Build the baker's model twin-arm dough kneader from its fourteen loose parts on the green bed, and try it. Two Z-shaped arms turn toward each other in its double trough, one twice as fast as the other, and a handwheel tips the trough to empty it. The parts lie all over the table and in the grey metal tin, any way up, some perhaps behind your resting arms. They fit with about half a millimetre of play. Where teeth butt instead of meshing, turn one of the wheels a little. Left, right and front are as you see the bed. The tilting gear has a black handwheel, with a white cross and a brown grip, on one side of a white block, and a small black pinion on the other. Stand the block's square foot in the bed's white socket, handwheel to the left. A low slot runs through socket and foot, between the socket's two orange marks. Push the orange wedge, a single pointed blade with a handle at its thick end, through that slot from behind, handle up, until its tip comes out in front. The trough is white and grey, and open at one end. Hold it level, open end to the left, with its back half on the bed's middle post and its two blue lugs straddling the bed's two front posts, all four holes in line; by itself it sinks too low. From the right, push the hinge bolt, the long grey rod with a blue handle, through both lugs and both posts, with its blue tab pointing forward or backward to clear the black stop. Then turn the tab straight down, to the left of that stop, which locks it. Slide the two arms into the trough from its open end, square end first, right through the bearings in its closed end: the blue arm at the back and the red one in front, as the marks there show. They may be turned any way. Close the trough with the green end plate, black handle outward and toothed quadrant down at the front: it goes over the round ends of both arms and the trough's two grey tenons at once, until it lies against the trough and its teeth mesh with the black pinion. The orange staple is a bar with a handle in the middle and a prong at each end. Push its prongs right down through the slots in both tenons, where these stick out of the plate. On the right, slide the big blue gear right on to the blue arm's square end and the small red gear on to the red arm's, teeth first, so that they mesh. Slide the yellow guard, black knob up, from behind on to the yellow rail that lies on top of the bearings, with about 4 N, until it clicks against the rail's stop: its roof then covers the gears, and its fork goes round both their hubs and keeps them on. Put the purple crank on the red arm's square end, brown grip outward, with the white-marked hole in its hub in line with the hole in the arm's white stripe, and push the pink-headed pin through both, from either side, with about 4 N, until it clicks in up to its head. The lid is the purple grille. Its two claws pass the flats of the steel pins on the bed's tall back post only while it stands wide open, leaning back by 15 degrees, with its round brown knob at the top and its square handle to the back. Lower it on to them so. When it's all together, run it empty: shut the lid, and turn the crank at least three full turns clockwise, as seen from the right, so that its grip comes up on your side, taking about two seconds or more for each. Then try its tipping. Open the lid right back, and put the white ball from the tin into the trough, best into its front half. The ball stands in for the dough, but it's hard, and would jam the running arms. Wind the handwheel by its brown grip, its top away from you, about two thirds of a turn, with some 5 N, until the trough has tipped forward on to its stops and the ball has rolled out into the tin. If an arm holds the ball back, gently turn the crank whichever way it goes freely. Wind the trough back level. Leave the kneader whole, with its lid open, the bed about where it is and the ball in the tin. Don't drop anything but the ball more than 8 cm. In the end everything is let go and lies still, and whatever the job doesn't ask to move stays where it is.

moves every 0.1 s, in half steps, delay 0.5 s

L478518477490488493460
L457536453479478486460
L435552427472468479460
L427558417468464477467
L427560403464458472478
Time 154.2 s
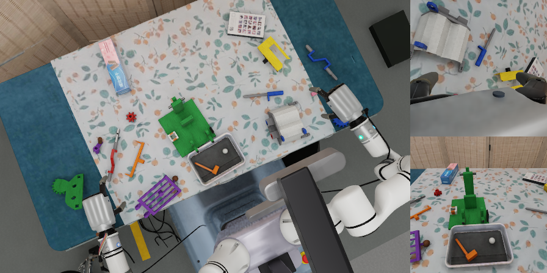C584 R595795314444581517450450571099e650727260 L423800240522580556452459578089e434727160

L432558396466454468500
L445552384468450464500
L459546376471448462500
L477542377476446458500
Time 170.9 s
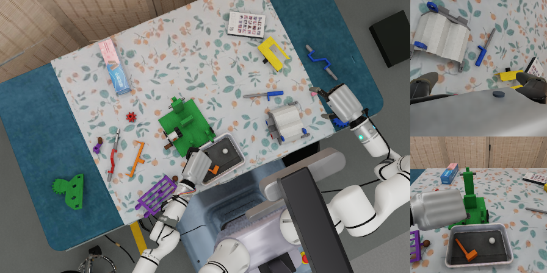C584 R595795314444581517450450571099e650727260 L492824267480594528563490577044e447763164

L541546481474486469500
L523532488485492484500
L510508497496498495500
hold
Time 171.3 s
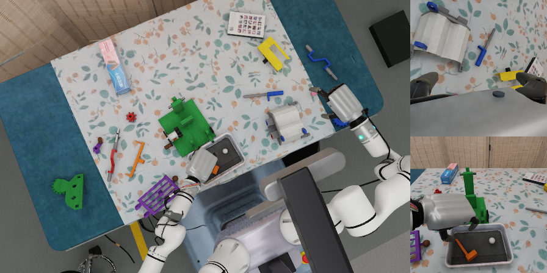C584 R595795314444581517450450571099e650727260 L503828262509600500548496588044e452769165

hold
hold
L503512498
L505524496499502498500
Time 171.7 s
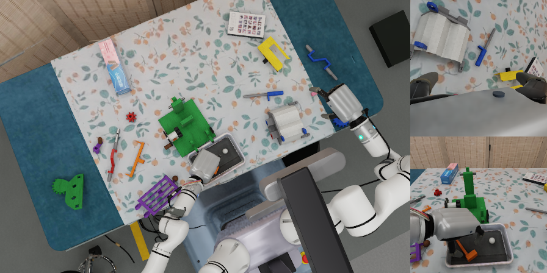C584 R595795314444581517450450571099e650727260 L508834259522597490542500591044e455772166

L508528494499504498500e482490519
L503514498
L503510498
L503512498
L505516496
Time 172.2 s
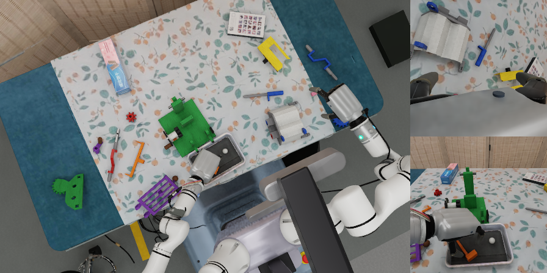C584 R595795314444581517450450571099e650727260 L509837259522597489542500591044e454772167

L506514498
L507514500
L504512499
L504506499
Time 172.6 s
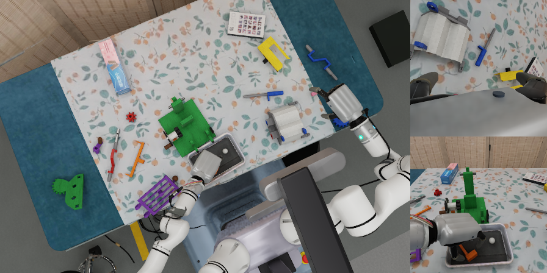C584 R595795314444581517450450571099e650727260 L509840259522597489543500590044e453771168

hold
L500502500500500500466
L500502500500500500466
L502500499500502500485
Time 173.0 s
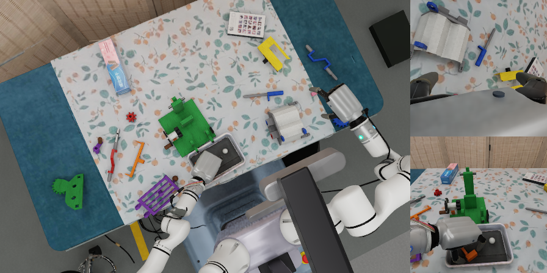C584 R595795314444581517450450571099e650727260 L510842258522597489543500590044e453771169

L502500499500502500486
L500500500500500500486
L498502501500500500486
hold
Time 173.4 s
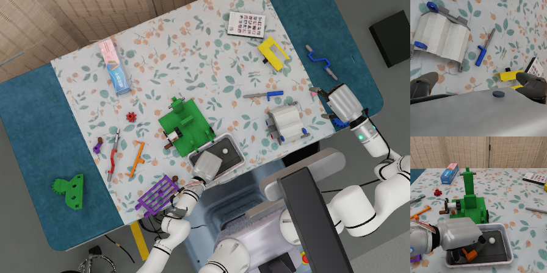C584 R595795314444581517450450571099e650727260 L510843258522597490543500590032e453771169

hold
hold
hold
L500482497
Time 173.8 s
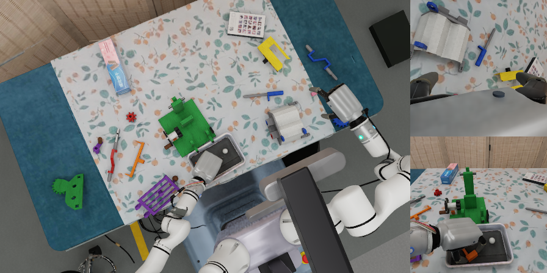C584 R595795314444581517450450571099e650727260 L510843258522597490544500590032e453771170

L499466498
L500454503
L500456503
L526444528489506496490
L551434554478514491490
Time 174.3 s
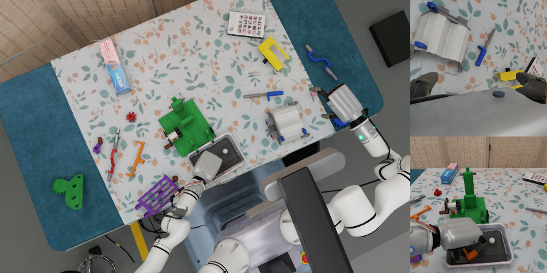C584 R595795314444581517450450571099e650727260 L510842258522597489544500590032e453771169

L572418576476520488490
L575418576473522488490
L577414582471518484490e498432687
L577412585468512484490e520416676
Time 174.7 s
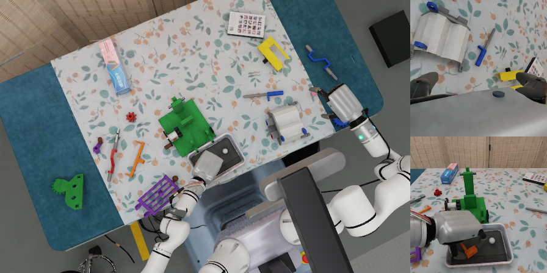C584 R595795314444581517450450571099e650727260 L511833259524596485544503590032e454771173

L566414598468498484490
L564416605466484481490
R458504501509492498460 L540434605469464478490
R418510504519482498460 L523448600473450478490
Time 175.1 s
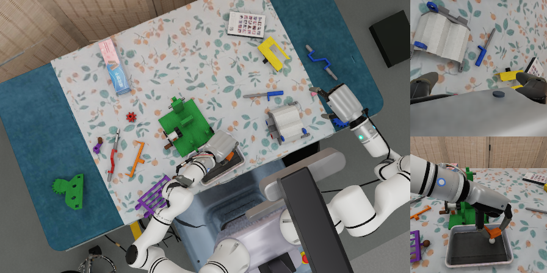C584 R595795314444581517450450571099e650727260 L526817274530588463556515581032e455767201

R376510498524474502460 L492480576487446482490
R365510497526472501478 L477498552499448488490
R356506486527472502488 L462522529504454495490
R358502482528474501500 L457526520506456495490
